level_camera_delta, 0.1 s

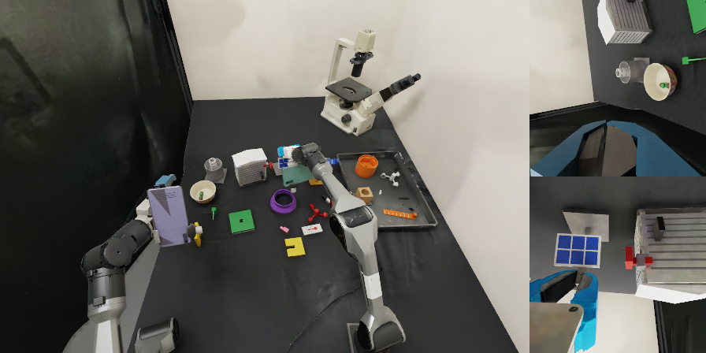R 76 736 787, -16 67 73, -98 0 -21, 12. L -261 590 444, 17 47 87, -8 88 -47, 48. Camera 858, -1 75 66, 100 1 0

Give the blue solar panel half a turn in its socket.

R501495493500500500490 L500500500500500500501
